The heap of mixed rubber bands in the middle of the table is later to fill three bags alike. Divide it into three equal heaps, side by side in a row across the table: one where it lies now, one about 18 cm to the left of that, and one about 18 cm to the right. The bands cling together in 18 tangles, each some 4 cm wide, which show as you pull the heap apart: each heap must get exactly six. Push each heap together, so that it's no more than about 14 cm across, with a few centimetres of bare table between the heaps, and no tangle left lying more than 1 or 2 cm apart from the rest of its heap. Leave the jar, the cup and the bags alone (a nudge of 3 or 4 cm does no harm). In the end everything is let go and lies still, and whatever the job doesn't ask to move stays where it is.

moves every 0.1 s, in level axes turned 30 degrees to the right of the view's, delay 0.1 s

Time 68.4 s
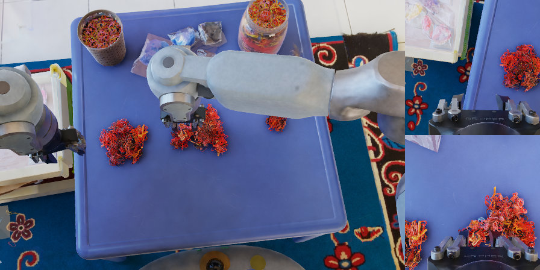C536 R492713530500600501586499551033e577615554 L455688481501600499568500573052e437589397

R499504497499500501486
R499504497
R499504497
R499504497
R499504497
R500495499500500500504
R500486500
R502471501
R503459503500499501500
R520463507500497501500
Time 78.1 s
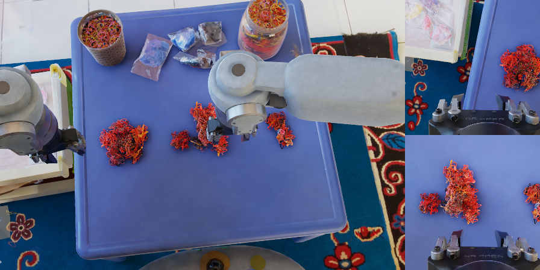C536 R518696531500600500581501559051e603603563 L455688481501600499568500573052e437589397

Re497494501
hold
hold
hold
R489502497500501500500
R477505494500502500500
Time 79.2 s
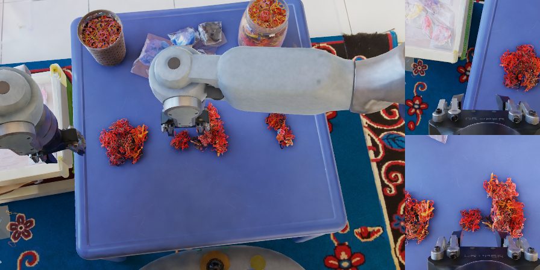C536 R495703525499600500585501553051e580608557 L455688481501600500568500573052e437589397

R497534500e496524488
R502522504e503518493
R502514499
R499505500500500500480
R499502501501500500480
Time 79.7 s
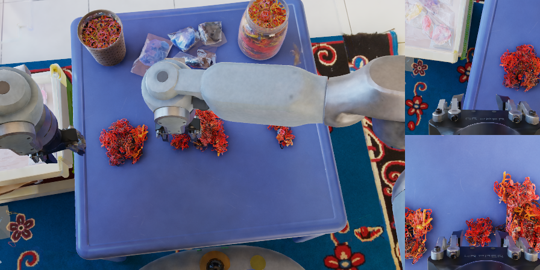C536 R492716524500600500586500550049e576617552 L455688481501600500568500573052e437589397

R500501500500500500472
R501502500500500500483
R501502500500500500489
R501501501500500500492
R501501501500500500492
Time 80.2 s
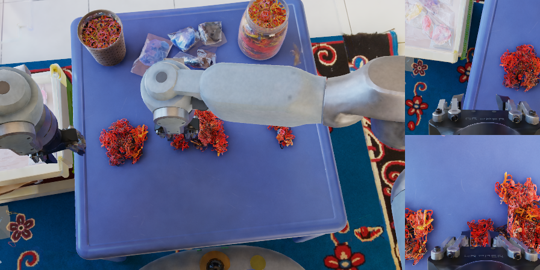C536 R492716524500600500586500551027e575616552 L455688481501600500568500573052e437589397

R501501501500500500492
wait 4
R501493500500500500504
R501485500
R500467501
R499453501500499500500
R516455509501497501500
R534464516501496501500
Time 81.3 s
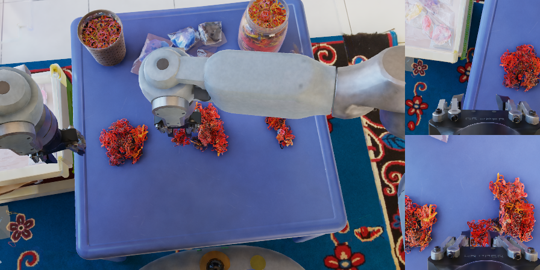C536 R494703525500600500586500551027e579611555 L455688481501600500568500573052e437589397

R551481521500496500500
R553490520500495501500
R553496519500496500500
R549497515500496500500
R533497511500497501500
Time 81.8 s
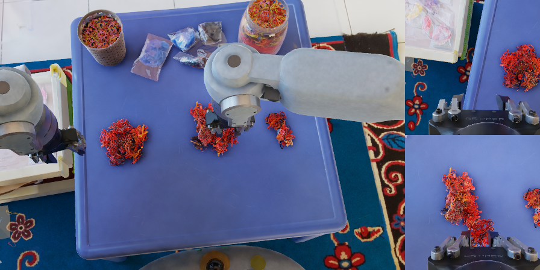C536 R521696536500600500582500557027e603604562 L455688481501600500568500573052e437589397

R521498507
R508499502e506489503
R503499501e499490503
hold
hold
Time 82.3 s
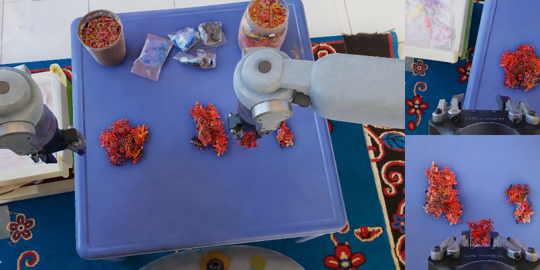C536 R526696538500600500581500558027e612600563 L455688481501600500568500573052e437589397

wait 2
R504507509500502500500
R509514519500505500500
R517526535500509499500
R520534544500511499500
R518537535500509499500
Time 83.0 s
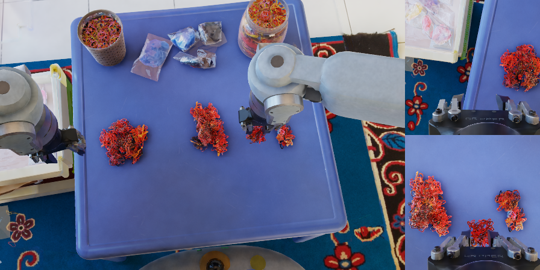C536 R530702547499600500586501552027e616601563 L455688481501600500568500573052e437589397

R511535519500505499500
R505526506
R503517502
R501509500500500500514
R501505500500500500510
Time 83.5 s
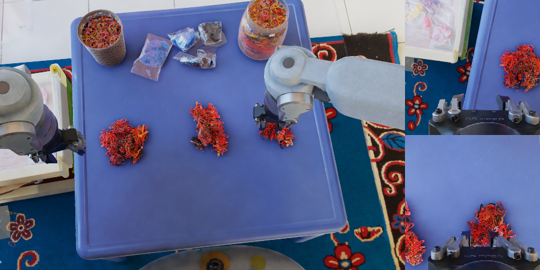C536 R534715554499600500589500546029e618605561 L455688481501600500568500573052e437589397

R500503500500500499507
hold
hold
hold
hold
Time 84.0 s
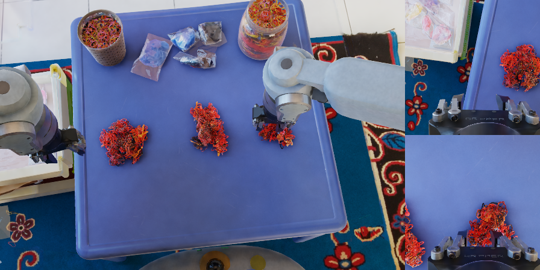C536 R533716555500600500589500546036e617606561 L455688481501600500568500573052e437589397

hold
R501493500
R500486500
R492475493500498501500
R486468485500497501500
R477468472501494501509
R471472463501492501509
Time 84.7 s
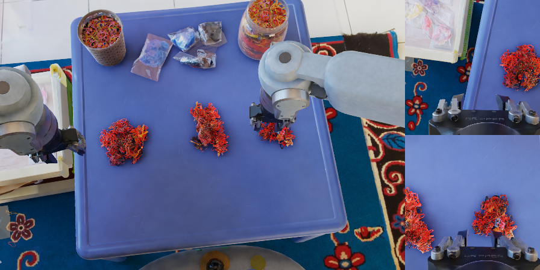C536 R531707550501600500588499548037e616603562 L455688481501600500568500573052e437589397

R469476458500492502512
R471477462500493501507
R480483473500494501506
R485488484500496501500
R494494494
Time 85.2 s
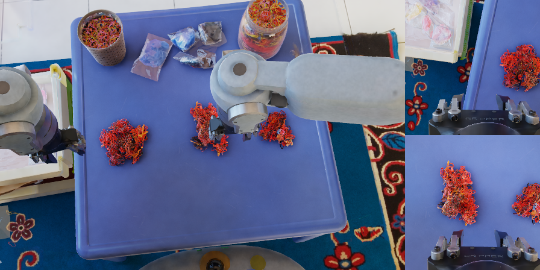C536 R520697533500600500581500558050e603602563 L455688481501600499568500573052e437589397

R496497498
R499498501
R499498501e499495501
R499499502
R499499501
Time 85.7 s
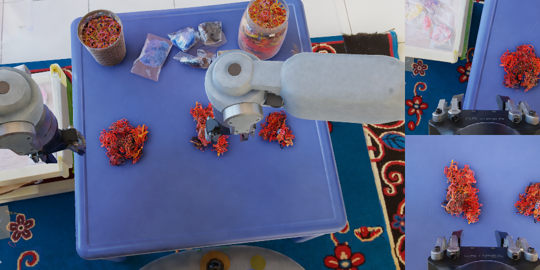C536 R518696532500600500581500559051e601602563 L455688481501600499568500573052e437589397

hold
hold
R492503506500498500500
R485506512500496500500
R471512524500493500500
R460516532500490500500
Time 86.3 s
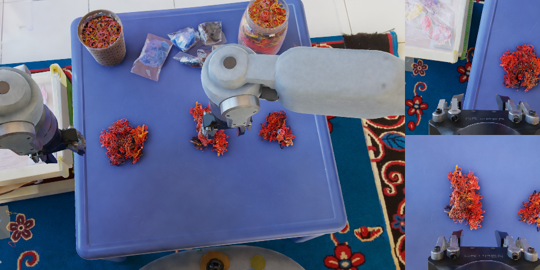C536 R514697534500600499578500563051e598602563 L455688481501600499568500573052e437589397

R462527533501491500500
R468536530501492500500
R486536516500496499500e479506493
R498529506e488503496
R502518504501499499500
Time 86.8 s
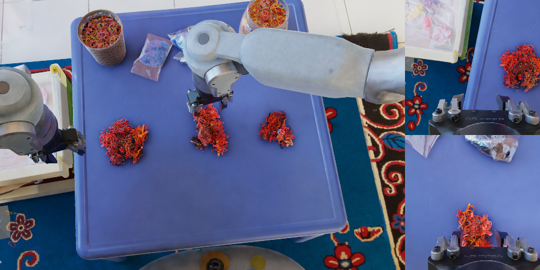C536 R499712546499600500568501573051e585605559 L455688481501600499568500573052e437589397

R502513501
R502508499500499500467
R501504499500500500467
R503503500500500499475e497495501
R504503502500500499491e497495501
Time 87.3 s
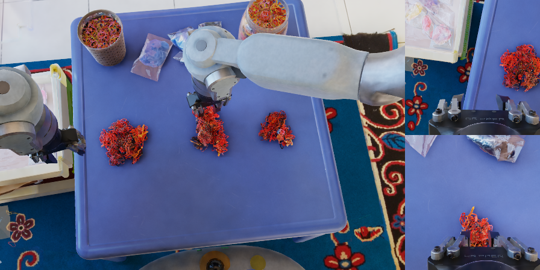C536 R498714545499600500567501574028e584606559 L455688481501600499568500573052e437589397

R504503503501500499491
R504503502501500499491
R504503502
R504503502
R504503502
R504503502
R502494501501501499504
R501485500
R507471498501502500500
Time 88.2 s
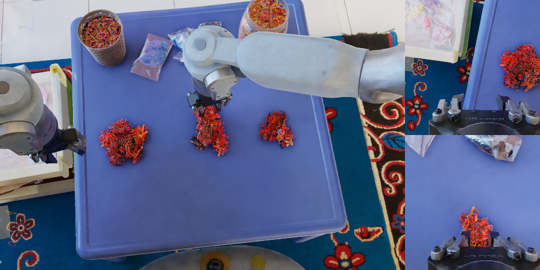C536 R499713545500600500568500573027e584604560 L455688481501600499568500573052e437589397

R512460496500504500500
R531465491500507500500
R546476485500509501500
R554485481499508500500
R549487480499506500500
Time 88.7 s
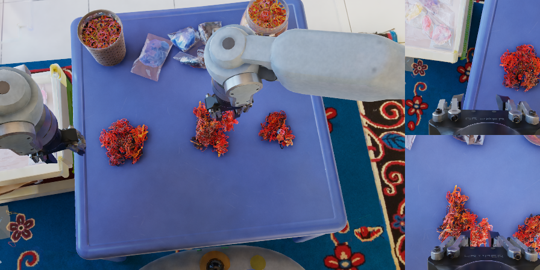C536 R516699542500600500578500562027e598596564 L455688481501600499568500573052e437589397

R534490486500504500500
R522494490500503500500
R509497495
R504499498
hold
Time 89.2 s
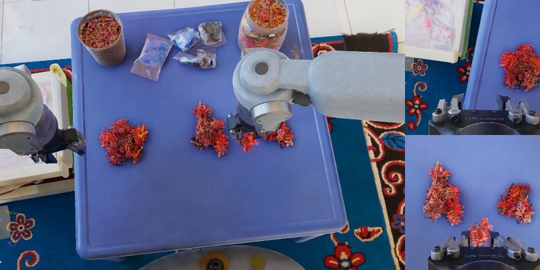C536 R526696538499600500581500558027e611594564 L455688481501600499568500573052e437589397

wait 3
R506504511500501499500
R511508521500503500500
R519515539500506500500
R526520550500507500500
R530523556500509499500
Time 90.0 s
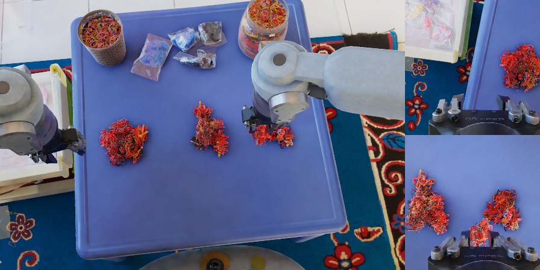C536 R532699548499600500584501555027e616595564 L455688481501600499568500573052e437589397

R530524555500509499500
R520527539500506500500e515514494
R513530523500504500500e507519495
R504524506
R502516503
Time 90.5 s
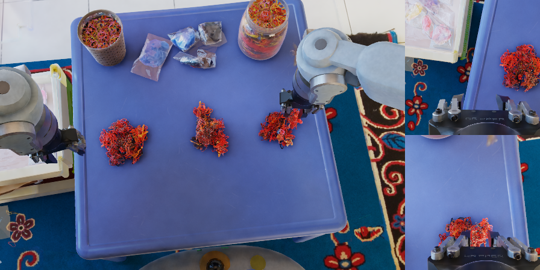C536 R542712568500600500589500546027e625598562 L455688481501600499568500573052e437589397

R498508500500499500514
R499505500500500500510
R499503499500500500507
R500502499
hold
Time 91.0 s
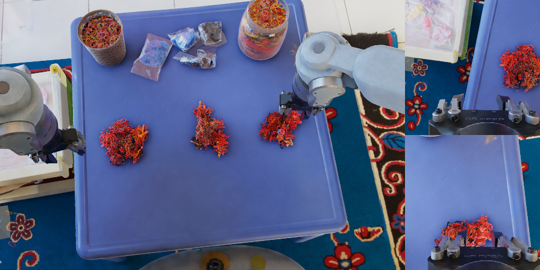C536 R542715568500600501589500546037e624600562 L455688481501600499568500573052e437589397

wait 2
R500493500
R500485500
R493475491500499500500
R485470480500497501500
R474474465500495501507
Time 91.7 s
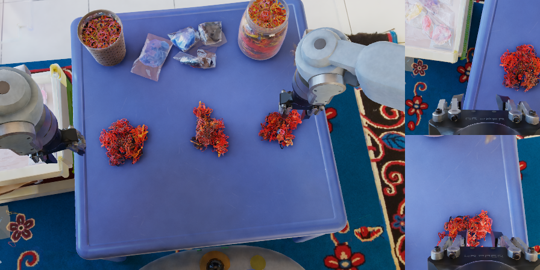C536 R540708564500600500588500547037e622598562 L455688481501600499568500573052e437589397

R469479456500494501507
R466482450500493501509
R467483452500494500505
R468483453500494500507e466509501
R470484457500494501505e466508499
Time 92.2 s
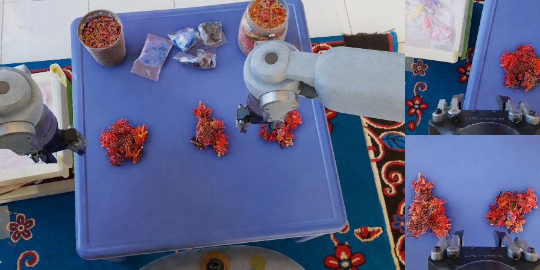C536 R526700543501600501584499554047e611599564 L455688481501600499568500573052e437589397

R479489467499496501500
R487493480499497500500
R493495494
R497497499
R500498502
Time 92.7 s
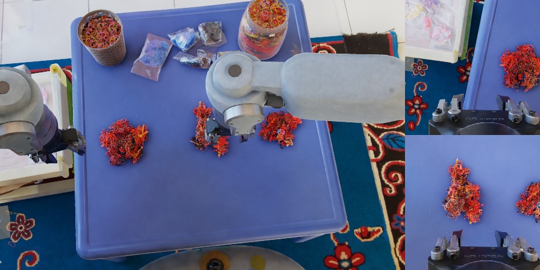C536 R519696531500600499581500559050e601601563 L455688481501600499568500573052e437589397

R500499501
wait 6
R491504505
R483509510500502500500
R466516519500504500500
R455522526500505500500
R452529530500506500500
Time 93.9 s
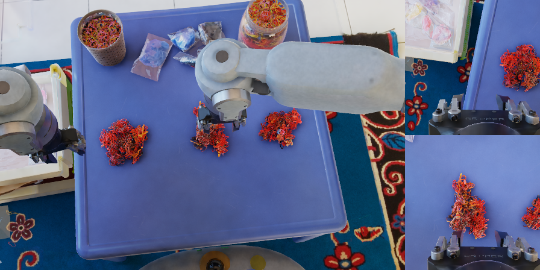C536 R506701538500600500583500556050e593604561 L455688481501600499568500573052e437589397

R456534530501506500500
R475532519501505500500
R493529508500503499500e492523489
R502522501e500521492
R500515496
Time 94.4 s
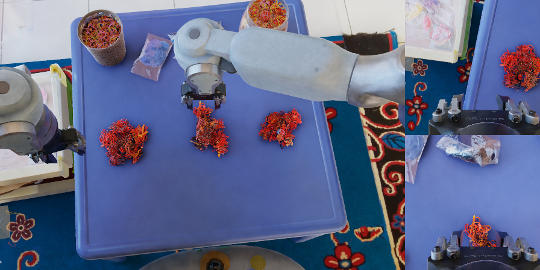C536 R495715546500600500586500550050e581611557 L455688481501600499568500573052e437589397

R499506498500500500480
R499503498500500501480
R499502498500500501473
R500502498499500500483
R500501499499500500488
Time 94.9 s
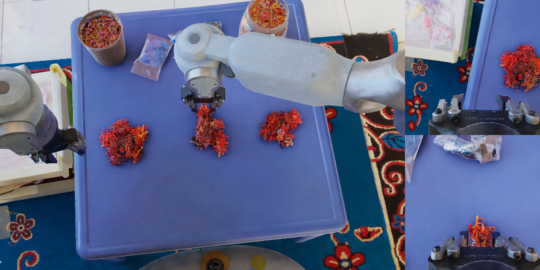C536 R495716546500600501586500550031e581613556 L455688481501600499568500573052e437589397

R500501499500500500488
R500501498500500500488
hold
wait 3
R500492499500500500504
R501483500
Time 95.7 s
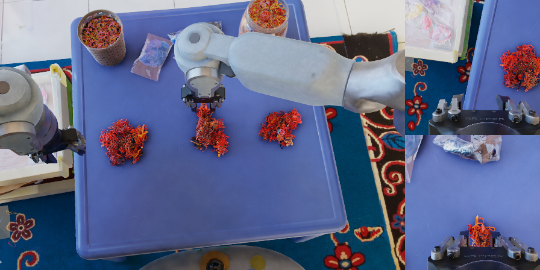C536 R495716546500600500587500550031e582613556 L455688481501600499568500573052e437589397

R511470499500498500490
R521461498501497501490
R540465491501496501504
R553471484500494500500
R556477483500494500490
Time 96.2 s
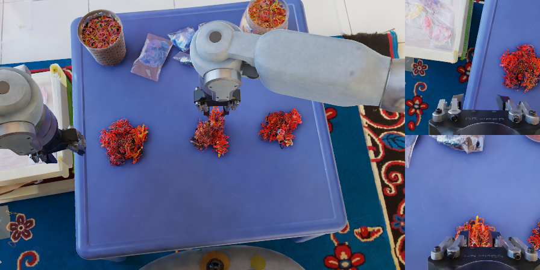C536 R508703543500600500585500553031e593607561 L455688481501600499568500573052e437589397

R550479483500495501490
R536485489500496500504
R523490493
R510494498501499500490e506488502
R504497500e501490502
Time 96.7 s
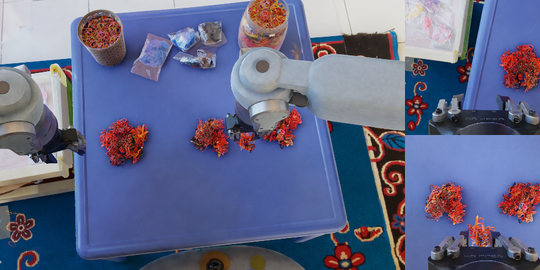C536 R526696537500600499581500558031e611602563 L455688481501600499568500573052e437589397

R500498502501499500504
hold
R500499501500500500490
R499499502
R499499501500500500504
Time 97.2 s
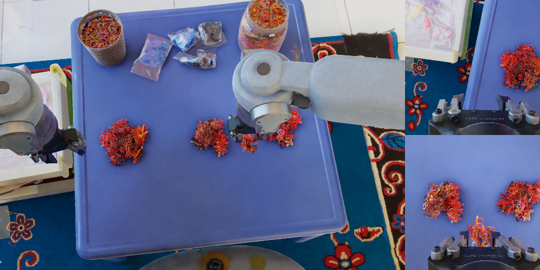C536 R527696537500600500581500559031e611600563 L455688481501600499568500573052e437589397

hold
R500500500500500500490
hold
R500500500500500500504
R501507512500502500500
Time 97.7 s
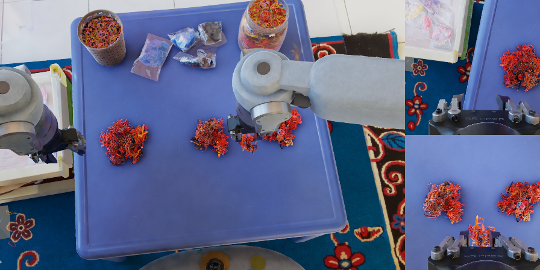C536 R527695537500600500581500559031e612600563 L455688481501600499568500573052e437589397

R501513524500505500490
R502525546500509500490
R501533559500511500504
R503537549501510499500
R503536531501507499490
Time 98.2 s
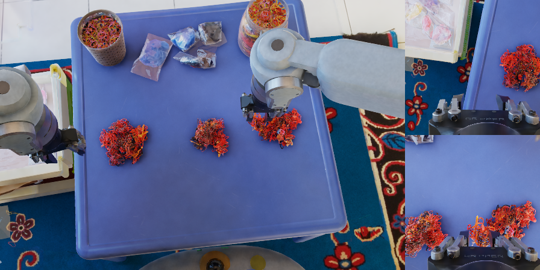C536 R526705555499600500587501550031e613602563 L455688481501600499568500573052e437589397

R501528510
R502519504500501499504
R500510500500500500514
R501506500499500500510
R502503500500500499506
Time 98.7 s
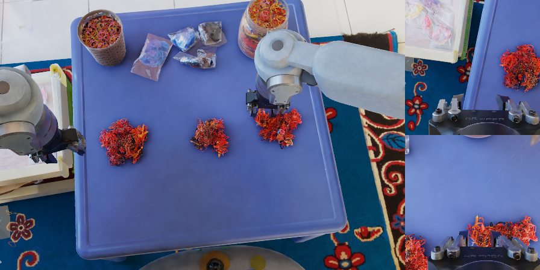C536 R526715560499600500589501546040e611606562 L455688481501600499568500573052e437589397

R502502500
R502502499
R502502500
R502501500
hold
R501493500
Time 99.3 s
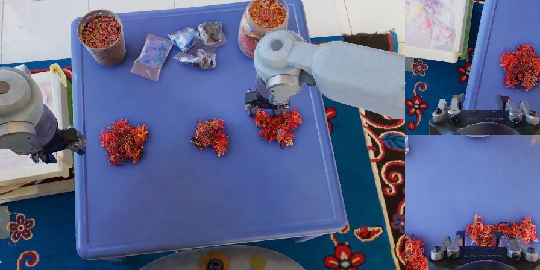C536 R526715560500600500589500546040e611606562 L455688481501600499568500573052e437589397

R500486500
R495474490500498501500
R491466480500497501500
R486467463500494502507
R483472453500492502507
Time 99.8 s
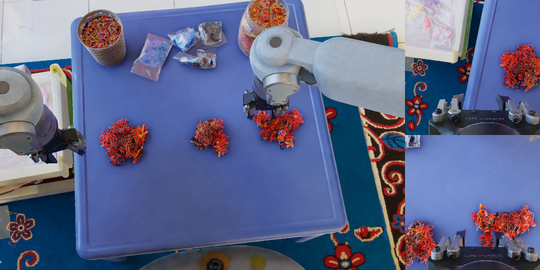C536 R525705553501600501587499549041e610603563 L455688481501600499568500573052e437589397

R482476447499492501509
R483476451500492501506
R487482465500494501505
R491487477500496501500
R496493492
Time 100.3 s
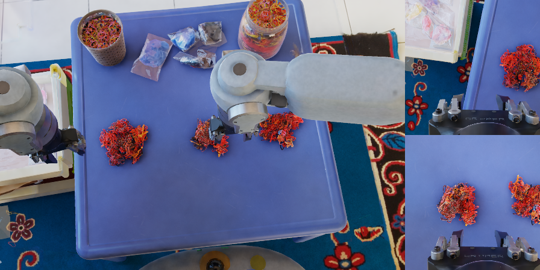C536 R520697533501600500581499558051e603602563 L455688481501600499568500573052e437589397

R496496497e497493501
R497498500e498494501
R498498500
R498498500
R498498500
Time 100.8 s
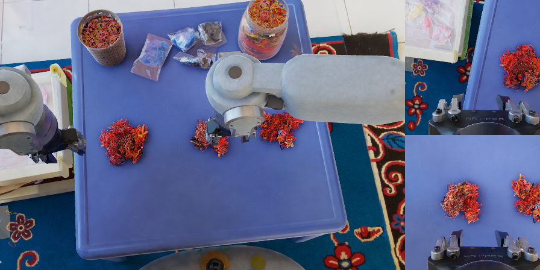C536 R519696531500600500581500559052e601601563 L455688481501600499568500573052e437589397

R498499500
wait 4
R497506501500492500500
R494512503500483500500
R492531505500473500500
R489547506500467499500
R497546502500479498500e480503497
R502535502500493498500e484497499
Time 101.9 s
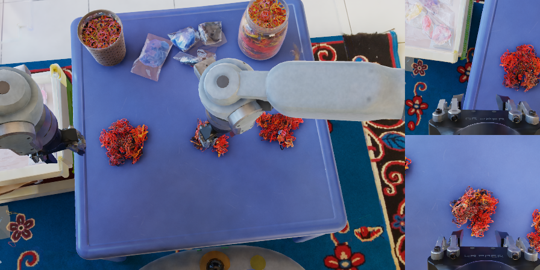C536 R514708532499600500551501586052e596603562 L455688481501600499568500573052e437589397

R503520505
R502513503500499499500
R502507500500499500479e492489501
R503504500500499500479e489483502
R502501502501499499472
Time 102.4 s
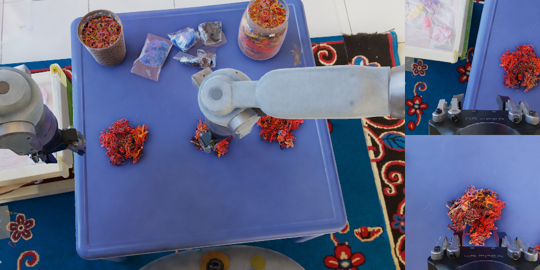C536 R514716533499600500548501588041e591602562 L455688481501600499568500573052e437589397

R503502501501500499483
R502502500500500500490
R502501501500500500495e495492501
R501501500500500499495e494491501
R502501500500500499495
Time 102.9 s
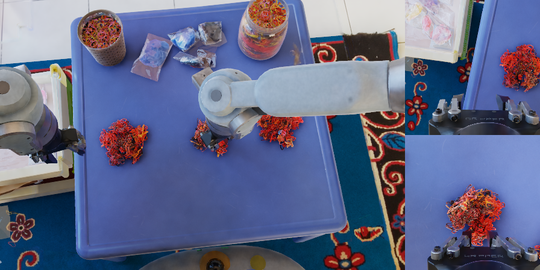C536 R514716533500600500547500588024e589598562 L455688481501600499568500573052e437589397

R501501500500500500505
R504500499
R507499498
R514496498500501500500
R519493498500502500500e506479505
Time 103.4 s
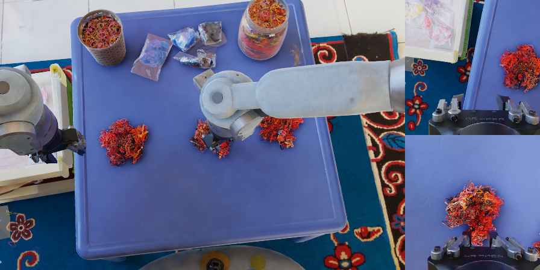C536 R517716532500600500548500588024e592595563 L455688481501600499568500573052e437589397

R520476503500512500500e515471506
R519460509500522500500
R513455512501525501500
R508458510501524501500
R503470507500516501500e523500501
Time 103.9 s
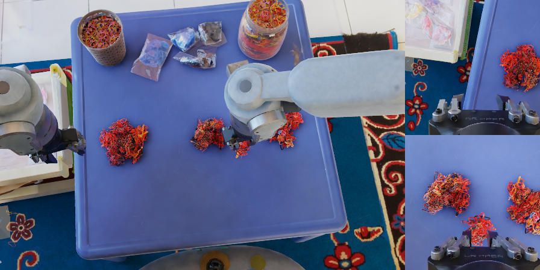C536 R526702535501600500573499569024e601587565 L455688481501600499568500573052e437589397

R500480506500510501500e518508500
R500492500499505501500
R498496499
R499499499
R498499499
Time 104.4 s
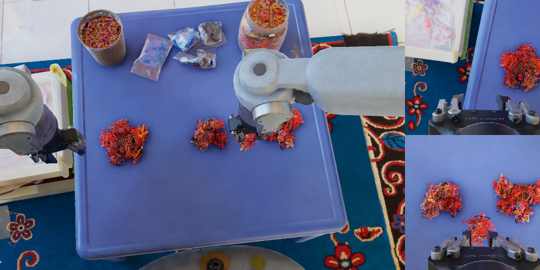C536 R527696537500600500581500559024e607587565 L455688481501600499568500573052e437589397

R498499500
R498498500
R498499500
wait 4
R502504511500501500500
R505509522500503500500
R509516542501506499500
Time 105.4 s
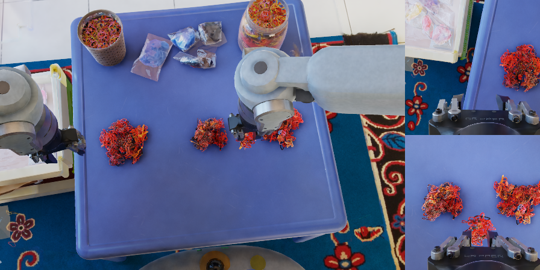C536 R527696539499600500581501558024e608588565 L455688481501600499568500573052e437589397

R511521554500508499500e519517497
R512524561500509499500e519521496
R511526559500509500500
R507528541501507500500
R506529526501505500500
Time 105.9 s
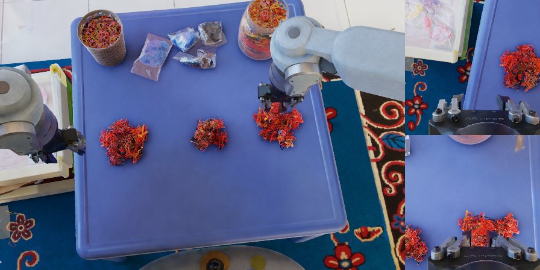C536 R532708567500600501588500547024e614594564 L455688481501600499568500573052e437589397

R503524509e499519497
R504517503e501516497
R501509500500500500514
R500504500500500500513
R500502500500500500509
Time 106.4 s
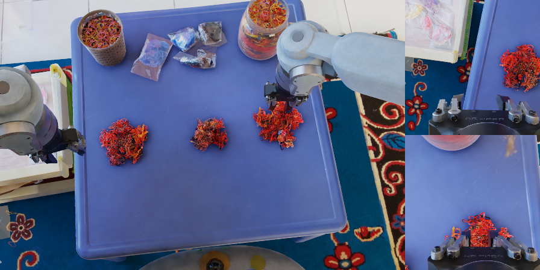C536 R532715569500600501589500546030e614599563 L455688481501600499568500573052e437589397

hold
hold
hold
R500493500
R500486500
R501475491500498500500
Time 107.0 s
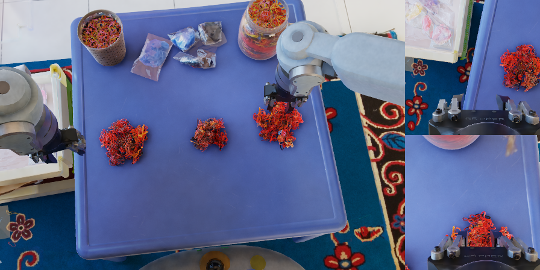C536 R533714568500600500589500546036e615599563 L455688481501600499568500573052e437589397

R501468482500497500500
R500468467500494500509
R501472457500492500509e510497499
R502475451500492500513e508500499
R502477452499492501508
